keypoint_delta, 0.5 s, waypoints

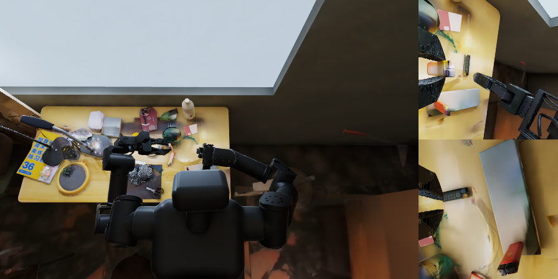R -22 1287 377, -14 93 34, -98 -17 5, 15. L -196 1179 366, 77 63 14, 18 -1 -98, 22. Camera 1380, 1 94 33, 100 -1 0

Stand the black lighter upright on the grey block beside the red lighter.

R500571501558476549492487537 L500500500497500513502500486
